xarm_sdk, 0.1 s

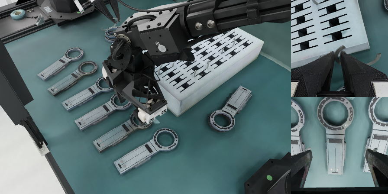R -130 -115 83, 0 8 -100, 0 -100 -8, 66. L 9 152 115, 8 -69 -72, -94 18 -29, 6. Camera -301 -386 510, 39 51 -77, 79 -62 -1
right.set_servo_cartesian([-130.4, -114.9, 82.5, -175.6, 0.1, 0.3])
right.set_gripper_position(850)
left.set_servo_cartesian([9.0, 152.3, 115.5, -158.3, -39.4, -115.1])
left.set_gripper_position(78)

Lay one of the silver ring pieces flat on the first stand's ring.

right.set_servo_cartesian([-130.4, -115.0, 82.3, -175.7, 0.1, 0.3])
left.set_servo_cartesian([-39.5, 177.3, 104.2, -160.3, -19.9, -120.4])
left.set_gripper_position(0)
